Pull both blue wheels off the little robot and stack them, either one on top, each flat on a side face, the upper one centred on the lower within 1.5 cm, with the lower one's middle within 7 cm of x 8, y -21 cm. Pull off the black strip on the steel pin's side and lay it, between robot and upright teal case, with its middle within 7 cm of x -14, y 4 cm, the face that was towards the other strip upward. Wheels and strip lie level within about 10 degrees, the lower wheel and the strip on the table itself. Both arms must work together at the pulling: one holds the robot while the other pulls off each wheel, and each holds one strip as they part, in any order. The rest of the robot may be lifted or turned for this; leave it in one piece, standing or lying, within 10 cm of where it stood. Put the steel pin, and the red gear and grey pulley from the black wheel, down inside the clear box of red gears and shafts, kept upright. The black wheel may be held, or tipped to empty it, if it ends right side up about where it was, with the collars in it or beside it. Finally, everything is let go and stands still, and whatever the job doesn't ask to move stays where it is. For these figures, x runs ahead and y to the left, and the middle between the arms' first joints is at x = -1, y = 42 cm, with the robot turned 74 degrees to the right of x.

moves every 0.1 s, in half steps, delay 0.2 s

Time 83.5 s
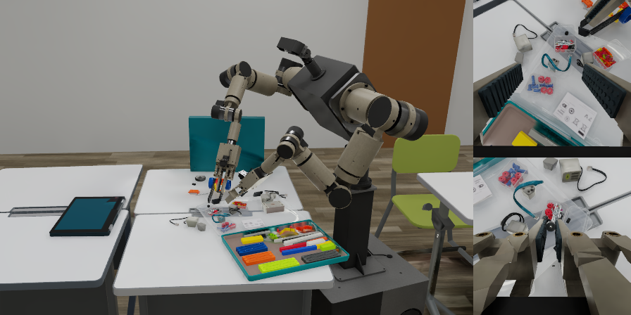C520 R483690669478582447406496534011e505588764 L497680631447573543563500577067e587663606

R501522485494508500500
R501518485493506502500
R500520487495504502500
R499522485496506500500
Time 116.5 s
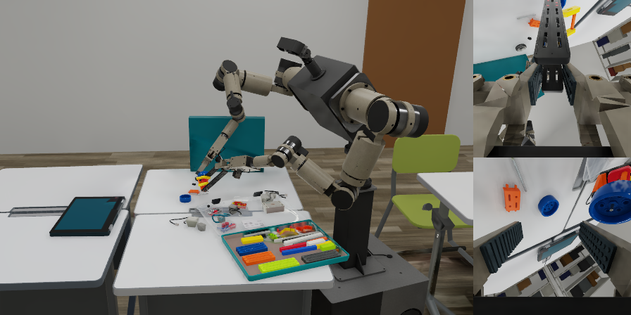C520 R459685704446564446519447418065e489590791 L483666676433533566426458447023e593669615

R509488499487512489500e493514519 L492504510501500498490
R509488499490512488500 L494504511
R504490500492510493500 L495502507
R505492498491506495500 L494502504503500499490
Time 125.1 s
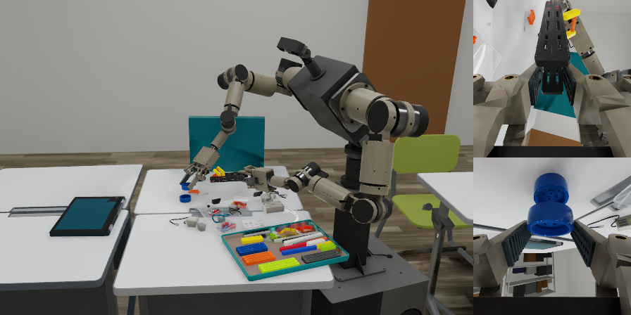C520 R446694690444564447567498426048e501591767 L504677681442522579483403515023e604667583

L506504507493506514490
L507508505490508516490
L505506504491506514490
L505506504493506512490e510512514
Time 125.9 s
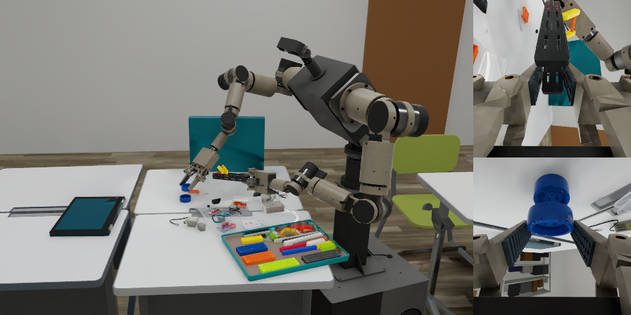C520 R446695689444564447569501428048e501592766 L507680683446521581503404527023e605667584

L504504501495504507490e509512516
L503502503496502505490e514518526
L501500503498502506490
L503502503498504506490
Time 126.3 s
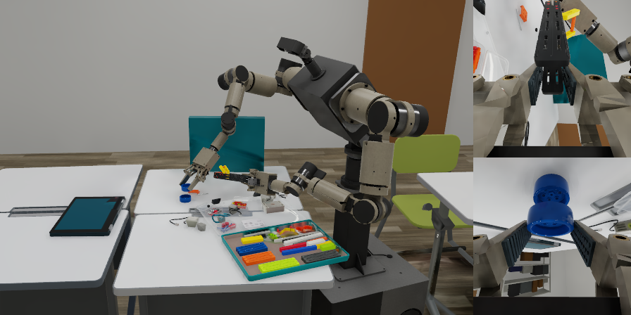C520 R446695689444564447569501428048e501592766 L508681683447521582510405531023e605668585

L502502501495502507490e506508513
L502502501495502507490e510512519
L503502503498504506490
Re493504508 L503504503495504507490
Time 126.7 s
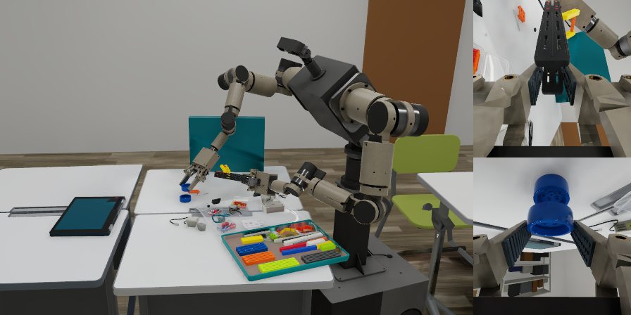C520 R446695689444564447569501428048e501592767 L508681683448521583515407533023e606669586

Re492504510 L501502503495502507490e505506510
L504502501495502507490e508508514
L504502501495502507490
hold
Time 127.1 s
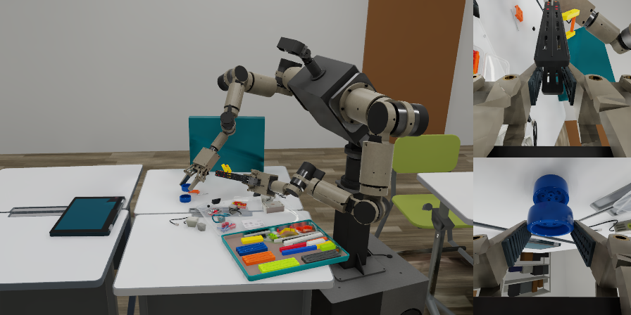C520 R446695689444564447569500428048e500592767 L509682684449521583520409536023e606670587

hold
hold
hold
hold
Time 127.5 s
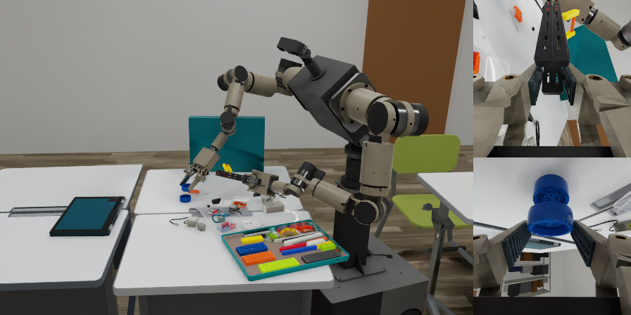C520 R446695689444564447569501428048e500592767 L509682684449521583522410537023e607670588

R496510494
R491520490503500499500
R491524490
R492518493
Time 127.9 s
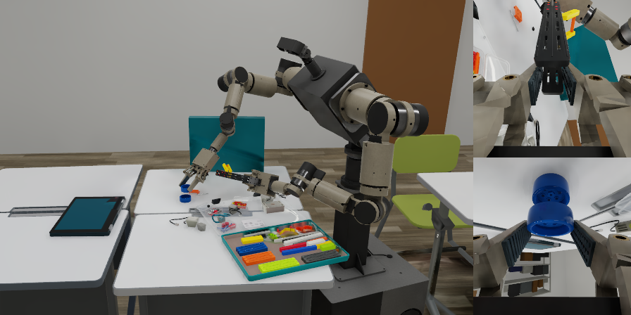C520 R446696689444564447569500428048e501594767 L509682684449521583522410537023e607670588

R495516496
R497512497
R500508500
R500508500e492510510
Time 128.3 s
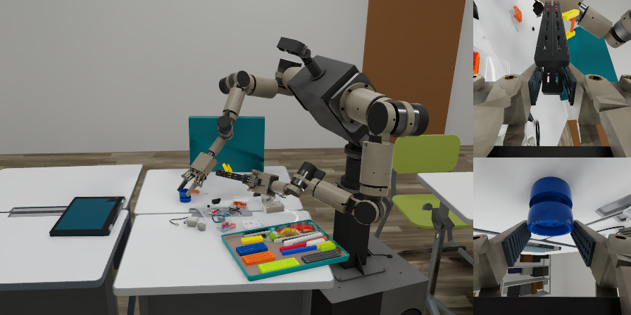C520 R444700687444565448569501428048e502597764 L509682684449521583522410537023e607670588

R500508500e492512510
R502506501500500500518
R500502500500500500518
R500500500500500500514
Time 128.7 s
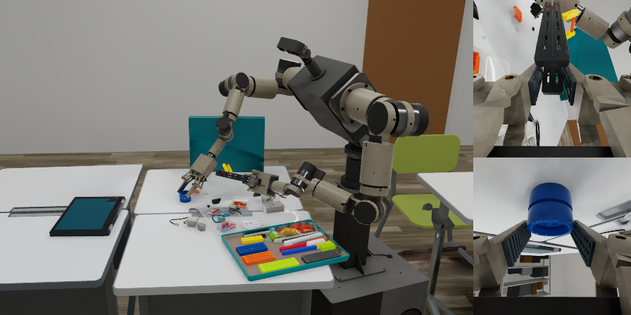C520 R444701687444565448569501428050e502599765 L509682684449521583522410537023e607670588

hold
hold
hold
hold
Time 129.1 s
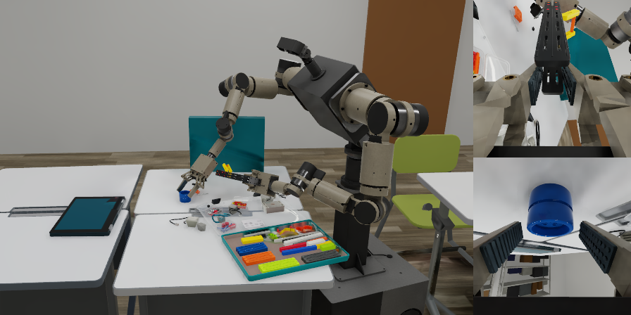C520 R444702687444565448569501428065e501599765 L509682684449521583522410537023e607670588

R508478507
R518456515
R519448518
R517448517
R510470508
R502492501
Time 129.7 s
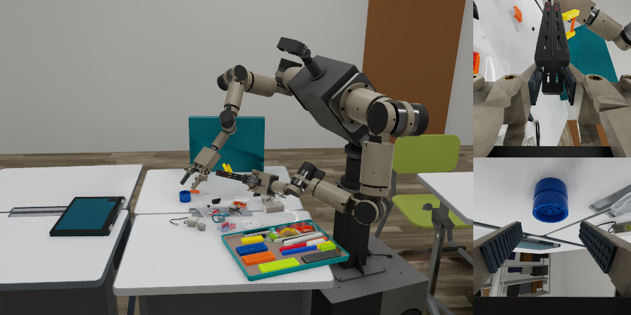C520 R448693690444565448569502428065e500591768 L509682684449521583522410537023e607670588

hold
hold
R515468499494508487489
R529438498490516475489
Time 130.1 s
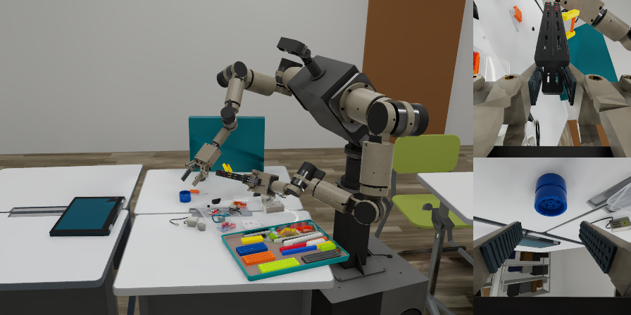C520 R448691691444565448569501428065e500586769 L509682684449521583522410537023e607670588

R527426495489518477481
R529422498487518476487
R530424498488518474481
R527424497490518475488
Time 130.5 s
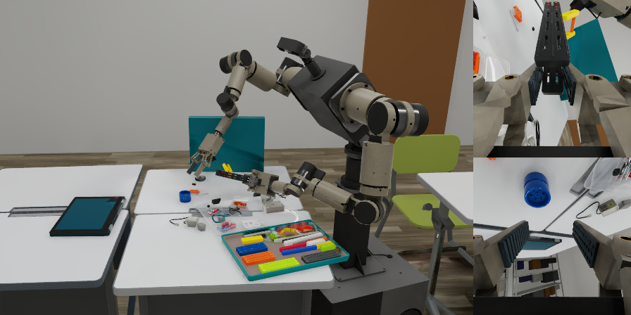C520 R455679690450570449559484421048e505574770 L509682684449521583522410537023e607670588

R531434497489518477483
R538444495488520474489
R531466497492516480493
R527486497495514485500
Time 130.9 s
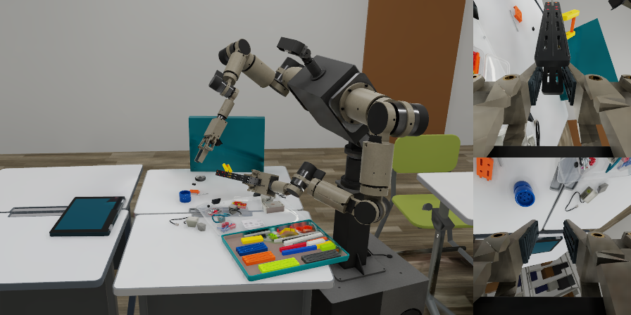C520 R462664690457575450542468415028e503564779 L509682684449521583522410537023e607670588

R527492497497514486500
R520494499498510489500
R520500499497510490500
R526502499498514489500
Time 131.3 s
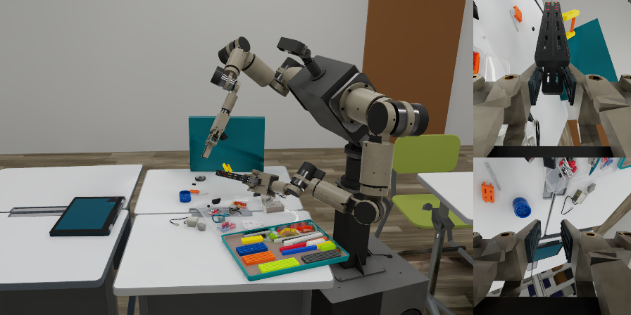C520 R468660690461578452528460413024e503563782 L509682684449521583522410537023e607670588

R526502499499514487500
R520502497500510489500
R522502498499510491500
R526502499498512489500
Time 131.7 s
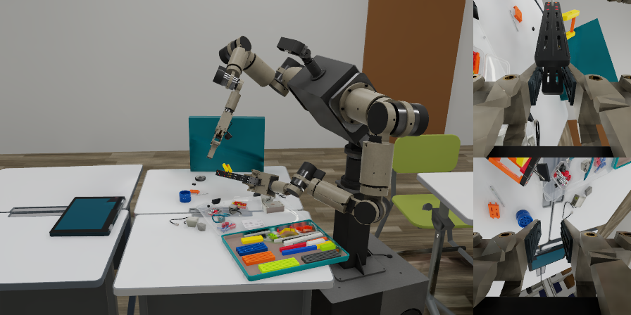C520 R473661689464581454516457411024e504562780 L509682684449521583522410537023e607670588

R528502500499514487500
R522502498497512490500
R522502498497510490500
R523502500499512487500
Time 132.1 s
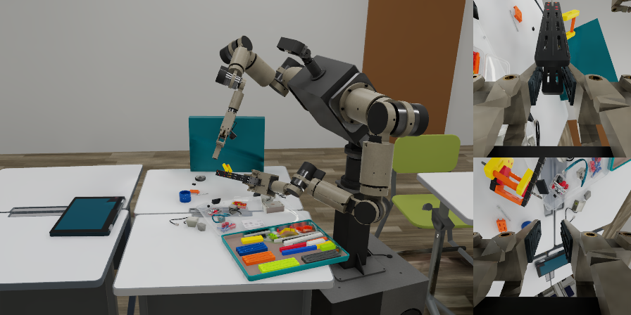C520 R479661689466583456504455411024e506561779 L509682684449521583522410537023e607670588

R526502499499514487500
R522502498499510491500
R522500498499510491500
R526502499498514489500
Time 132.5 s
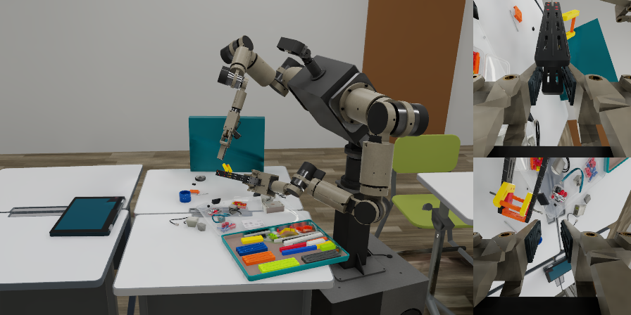C520 R484662689470586458491454412024e507561778 L509682684449521583522410537023e607670588

R524502498498514489500
R522502499498510489500
R520502499499510491500
R520502499499510491500
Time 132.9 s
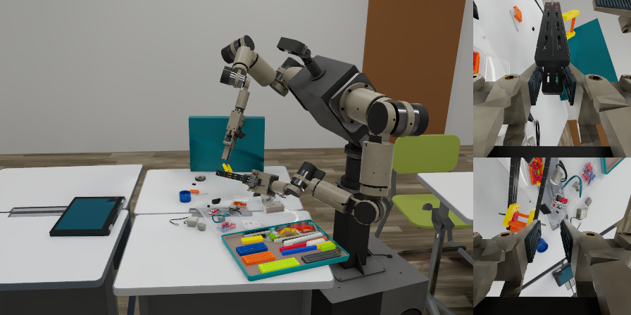C520 R489662689474588460479454414024e508561777 L509682684449521583522410537023e607670588

R518500498499508491500
R515502499498508493500
R513502500498506493500
R511500500500506494500
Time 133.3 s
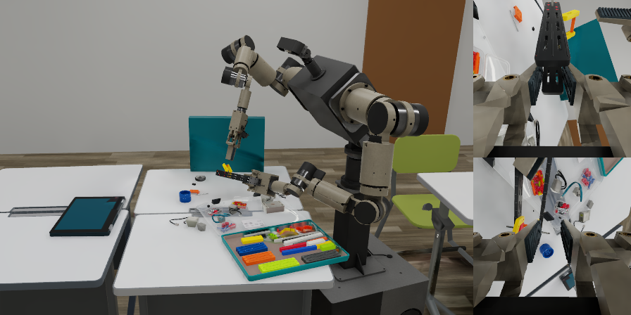C520 R493662688477589461470455416024e508561776 L509682684449521583522410537023e607670588

R509500499
R509502499499504497500
R509500499500506496500
R509500499500504496500
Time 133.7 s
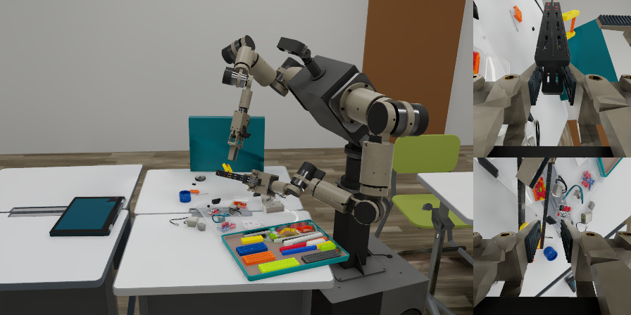C520 R495663688478590461465456417024e509561776 L509682684449521583522410537023e607670588

R507500498500504496500
R506502500
R506502500499502497500
R506500500499504497500
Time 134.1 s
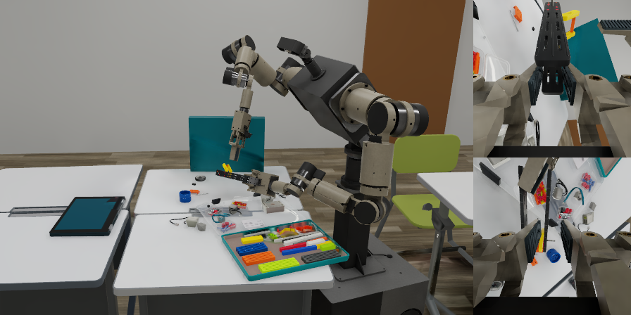C520 R497663688480590462461457419024e509561776 L509682684449521583522410537023e607670588

R504500500
R504500500499502497500
R504500500
R504500500501502498500
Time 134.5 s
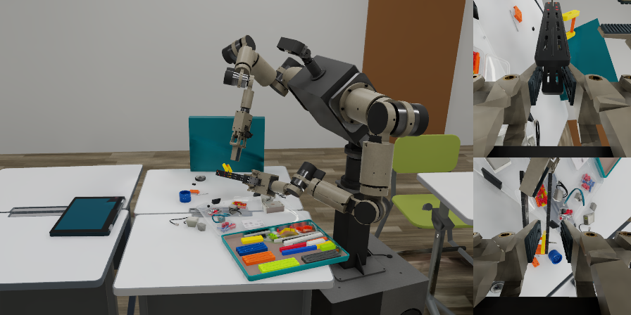C520 R498663688481590461458457420024e509560775 L509682684449521583522410537023e607670588

R504500500501504498500
R504500500499502497500
R504500500499502497500
R504502500
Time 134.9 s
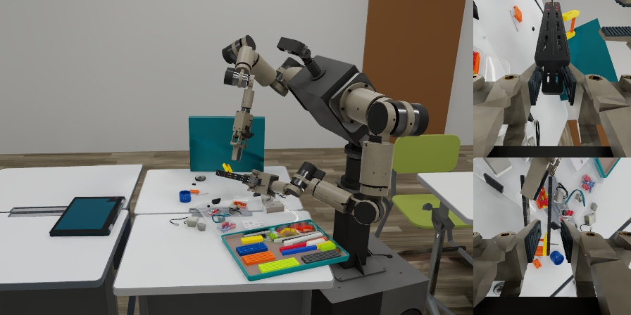C520 R499663688481590462456457421024e509560775 L509682684449521583522410537023e607670588

R504502500501502498500
R506500500500502496500
hold
hold
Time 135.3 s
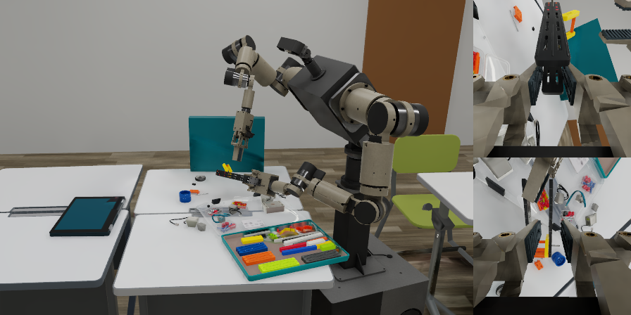C520 R500663688483591462454458422024e509561775 L509682684449521583522410537023e607670588

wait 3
R497510497
R495522492
R493526489502502501500
R496520492
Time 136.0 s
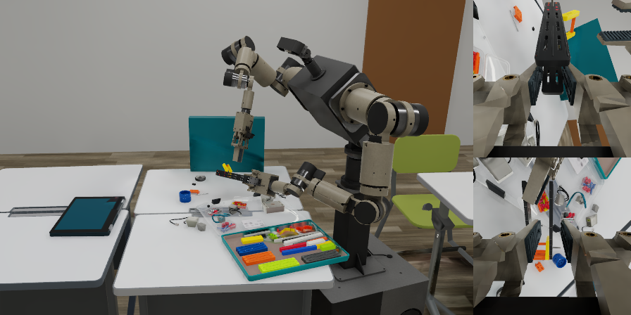C520 R500665687483591461454458422024e508562775 L509682684449521583522410537023e607670588

R496520494
R495524492501500498500 Le503506514
R495526490 Le505508517
R496520492
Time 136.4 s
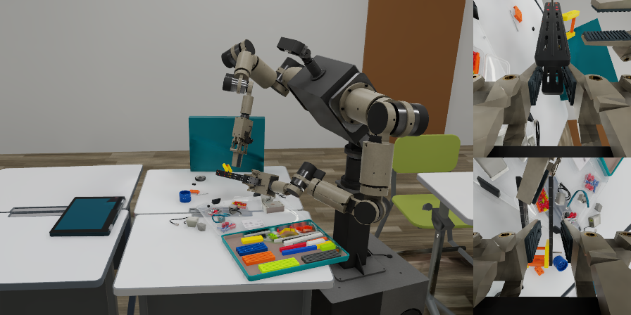C520 R499669685483591462453459422024e508565772 L509682684449521583522410537023e607670588

R496520494501500498500
R495524492
R495526490
R496516494
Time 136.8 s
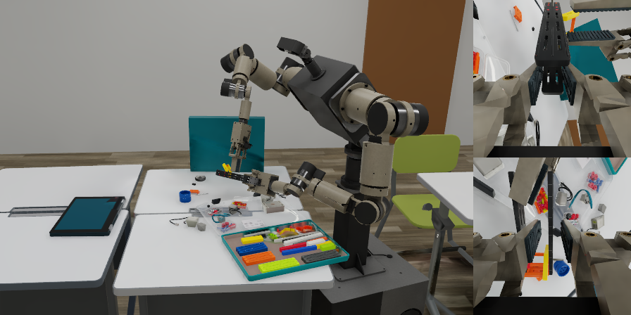C520 R498674684484591462452460422024e507570770 L509682684449521583522410537023e608671589

R496514494
R496518492
R500514496
R498506499500502500476
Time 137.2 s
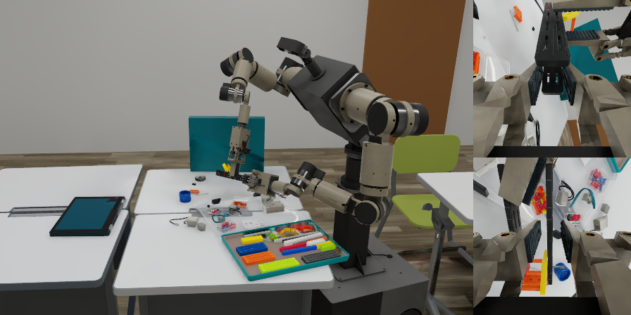C520 R497678682484591462452460422024e507573768 L509682684449521583522410537023e608671590

R498502499500502500476
R500500500500500500486
R500500500500500500495
R500500500500500500495
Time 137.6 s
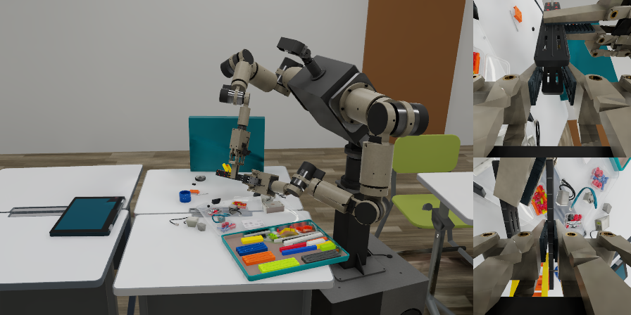C520 R497680681484591463452460422006e507575767 L509682684449521583522410537023e608671590

R500500500500500500495
R499498497
R497496497
R496496494 L501502503e504506512
R495496492 L502502505e505506515
R493496489 L504504506
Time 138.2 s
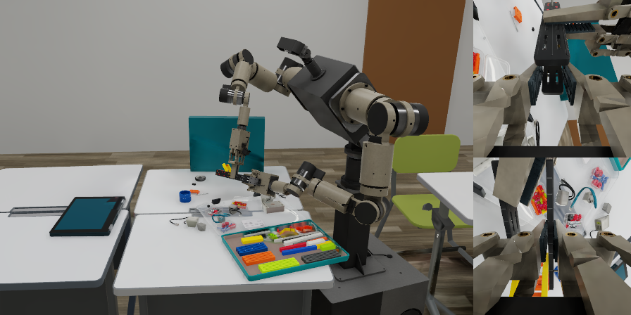C520 R497679681484592463451460422005e507575767 L509682684449521583522410537023e608671590

R493496489 L504504506
R495496490 L502502505
R496496492500500500495 L502502505
R496496492 L504502506
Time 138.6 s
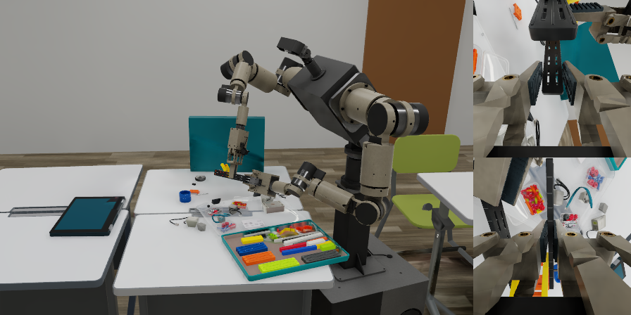C520 R495678679484591463452460422005e507576766 L510683685449521583522410537023e609672592

R496496492 L504502506
R496496492 L502502505
R496496494e496514500 L503502503
R498498495e494514500 L503502503
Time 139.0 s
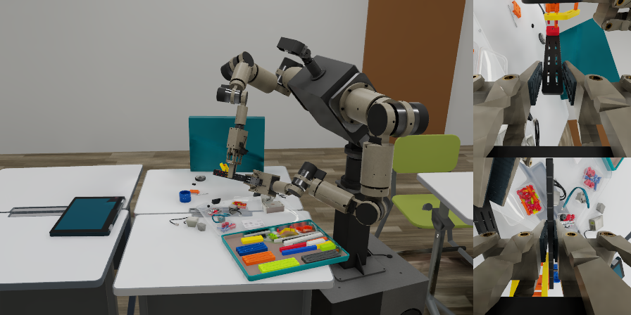C520 R494677677484591463451460422006e507577766 L511683686449521583522410537023e609673593

R500498496
L501502503
L502502505
L502502505
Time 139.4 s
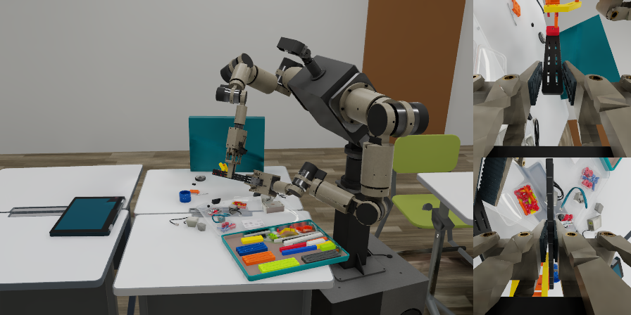C520 R494677676484591463451460422006e506579766 L511684687449521583522410537023e610673593

L503502503
L501502503
L501500503
L503502503e505506515
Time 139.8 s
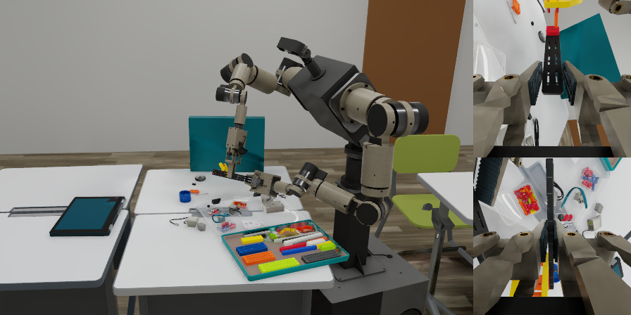C520 R494677676484591463451460422006e506579766 L512684688449521583522410537023e610674594

L502502505e505506515
L500500504
L503502503
L503502503
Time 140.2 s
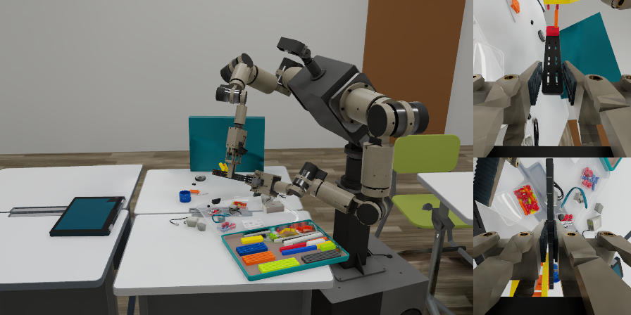C520 R494677676484591463452460422006e506579766 L512684689449521583522410537023e611674596

L501500503
hold
hold
hold
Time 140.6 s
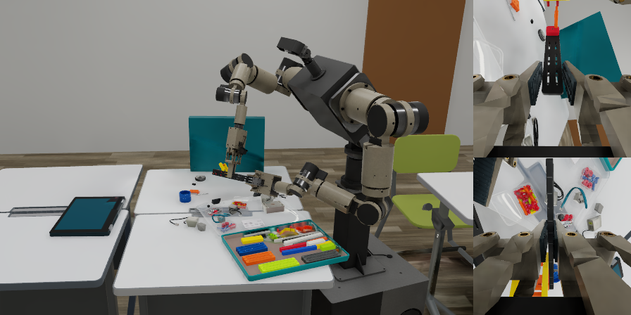C520 R494677676484591463452460422006e506579765 L512685689449521583522410537023e611675597

hold
R487500501503504499495 L501504513493504506490
R476500502504510495495 L504506525488506510490
R473502503504512495495 L503504527487506512490
R480502503503508497495 L502504518490504509490
R480502503503508497495 L501504520490504511490
R475502506504510495495 L504504525487506512490e502508535
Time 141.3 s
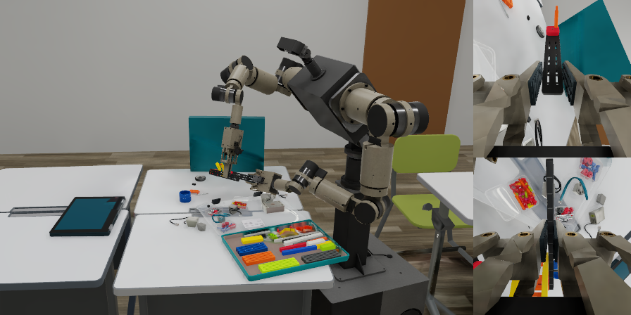C520 R489677677484593466445463425006e506582764 L513686694450524583530415543023e610675600

R475502506504512495495 L505506527486506514490e503508539
R480502503503510497495 L501502520491504512490
R484508509503510497495 L501506520490504509490
R484512515504512495495 L500506523485506512490
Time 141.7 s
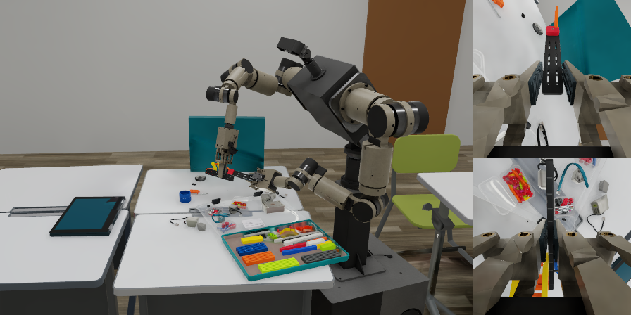C520 R484677678485594470439467428006e506585763 L514687699451527583540422549023e610676605

R483514517505514493495 L501506526484506513490e501504539
R487510512504512495495 L501504520490504511490e507506539
R494512515503510497495 L499504519492504510490
R499518519503510497495 L497508520487506512490
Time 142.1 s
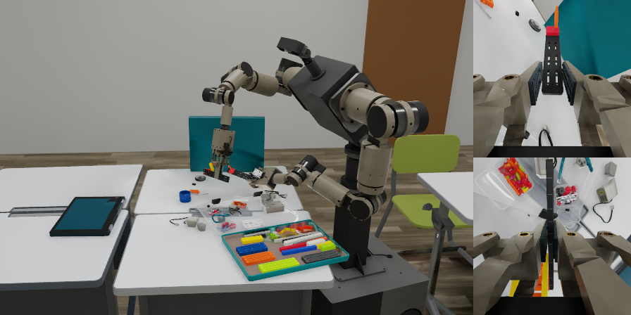C520 R481679681486596474431472433006e506588762 L514688703452532582548432555023e609676610

R499518521504510495495 L496510522487506512490
R498514516503508497495 L496508516490504509490e504502536
R499514515503508497495 L494508515490504511490e504502540
R499518519504510495495 L492508521487504512490
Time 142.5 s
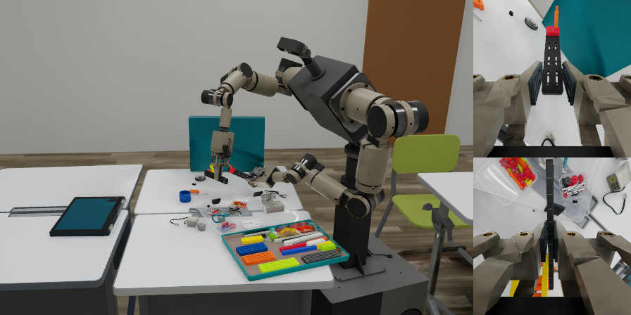C520 R481683685487597478426476437006e506589763 L513690707452535581556441558023e608676615

R501520522503510497495 L494510521485506512490
R501514515501506498495 L494508515490506509490
R501512515501508496495 L493510514490504511490
R501518520504510495495 L490512516486504514490e499498532
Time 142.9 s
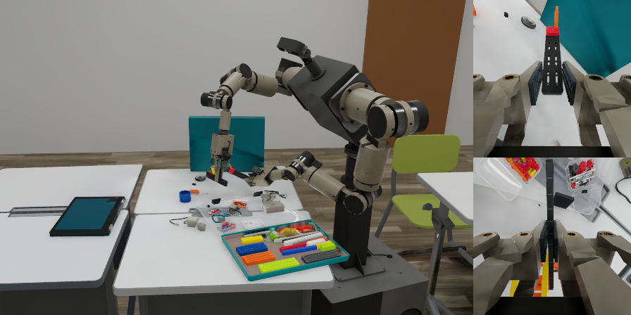C520 R481686688488597481422479442006e505590763 L512692711452538579562451561023e607676621

R501520522504510495495 L491512518487506512490e496496533
R500514517503508497495 L493508514490504509490
R500514517503508497495 L491510514490504511490
R501518520503508497495e490514509 L489512517487506512490
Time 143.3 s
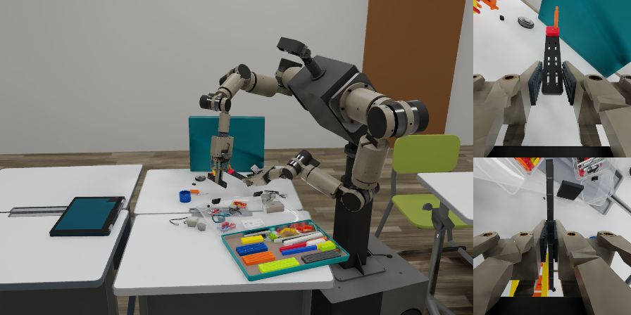C520 R481690692490598484417483446006e503591764 L510695715451541577568463563023e605675625

R501518520503510497495 L489512517485506512490
R503514514501508496495 L493510514490504511490
R500516517503506497495 L493510514490506511490
R501518520503510497495 L492512516487506512490
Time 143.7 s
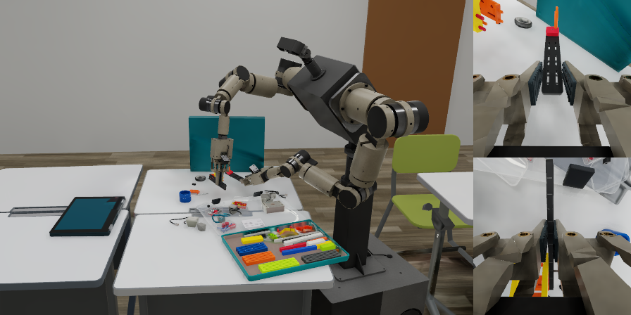C520 R481693696492599486414486451006e502593766 L508697718450544575573475563023e603674628

R501518520503510497495 L489512517486506514490e498494529
R500514517503508497495 L493510514488504509490e500494528
R500514517501508496495 L493510512491502507490
R501518520504508495495 L493512514490504511490
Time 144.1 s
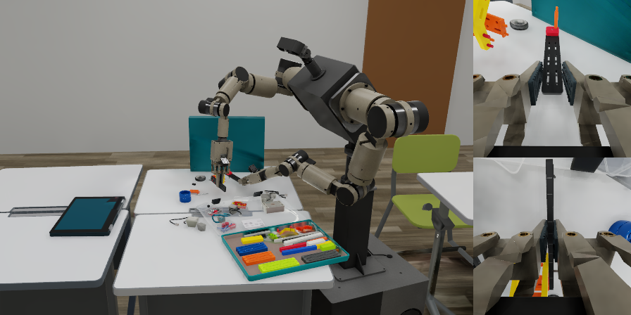C520 R482697700493599489411489456006e501594767 L506700721449546573578488562023e602673631

R501518520504510495495 L493514514488506510490
R501514515501508498495 L494510511491504507490
R500518513503506499495 L496508505496502505490
R500522513503506497495 L499510504
